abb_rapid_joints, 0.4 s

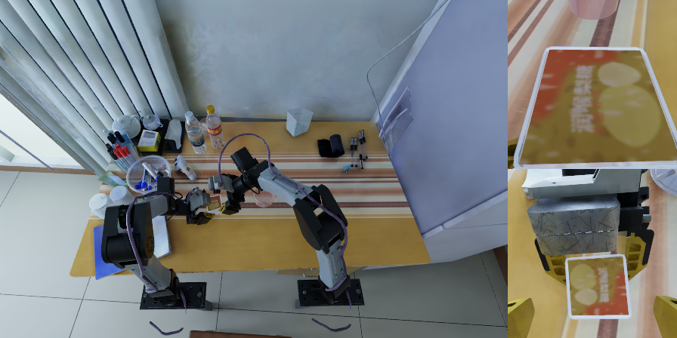R joints 37 116 85 -33 -44 -53, 301 108 107, -16 74 -65, 98 19 -2, 83. L joints 6 101 42 -20 56 75, 294 152 38, 19 -81 -55, -97 -24 1, 55. Camera -80 -13 971, 50 0 -87, -2 -100 -1
T_ROB_R: MoveAbsJ [36.8,116.3,84.9,-32.8,-43.8,-53.4], vmax, fine, tool0;
T_ROB_R: g_MoveTo 82.6;
T_ROB_L: MoveAbsJ [5.9,100.8,42.3,-19.9,55.7,75.4], vmax, fine, tool0;
T_ROB_L: g_MoveTo 55.0;

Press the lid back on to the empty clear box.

T_ROB_R: MoveAbsJ [38.3,120.7,87.5,-31.4,-43.8,-54.1], vmax, fine, tool0;
T_ROB_R: g_MoveTo 82.4;
T_ROB_L: g_MoveTo 45.0;
